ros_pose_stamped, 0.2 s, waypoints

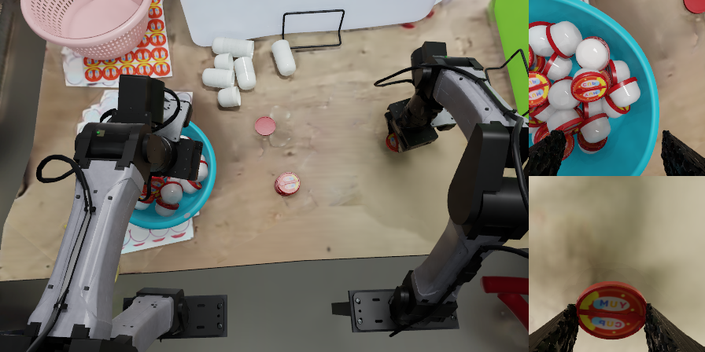R 359 -265 37, -2 1 -100, -96 -29 2, 48. L 279 202 167, 31 -7 -95, -20 -98 0, 71. Camera 14 44 815, 33 0 -94, -3 -100 -1
right_pose: {position: {x: 0.3592, y: -0.2648, z: 0.0373}, orientation: {x: 0.803, y: -0.596, z: -0.011, w: 0.003}}
right_gripper: {position: 0.0480}
left_pose: {position: {x: 0.2792, y: 0.2022, z: 0.1670}, orientation: {x: 0.981, y: -0.101, z: 0.162, w: 0.017}}
left_gripper: {position: 0.0708}

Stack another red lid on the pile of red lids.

right_pose: {position: {x: 0.3517, y: -0.2296, z: 0.0855}, orientation: {x: 0.813, y: -0.582, z: -0.004, w: 0.000}}
right_gripper: {position: 0.0369}
left_pose: {position: {x: 0.2793, y: 0.2020, z: 0.1672}, orientation: {x: 0.981, y: -0.101, z: 0.162, w: 0.017}}
left_gripper: {position: 0.0717}
